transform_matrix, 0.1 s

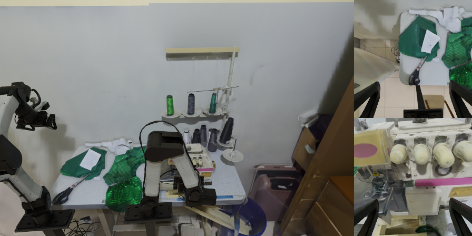R 150 -409 143, 95 -2 -30, -3 -100 -5, 97. L 274 265 396, 44 -1 -90, -1 -100 1, 98. Camera -509 -311 886, 86 -6 -51, -8 -100 -1
right matrix: 0.301 -0.033 0.953 0.150 -0.057 -0.998 -0.017 -0.409 0.952 -0.049 -0.302 0.143; gripper: 0.097
left matrix: 0.898 -0.006 0.440 0.274 -0.002 -1.000 -0.009 0.265 0.440 0.007 -0.898 0.396; gripper: 0.098

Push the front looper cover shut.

right matrix: 0.296 -0.036 0.955 0.147 -0.025 -0.999 -0.030 -0.413 0.955 -0.015 -0.296 0.155; gripper: 0.098
left matrix: 0.898 -0.006 0.440 0.273 -0.002 -1.000 -0.009 0.265 0.440 0.007 -0.898 0.396
